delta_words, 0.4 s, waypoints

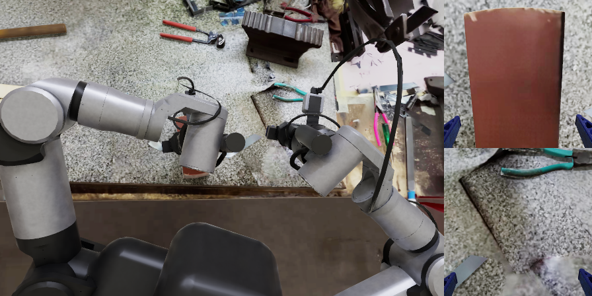R 290 727 248, 7 84 54, 99 0 -13, 100. L 31 786 216, -3 97 26, 99 -1 16, 97. Camera 862, 13 96 25, 99 -14 0

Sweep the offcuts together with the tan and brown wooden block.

R right 0 tipaway 0 open 1 L left 2 down 16 away 3 tipaway 0 close 31
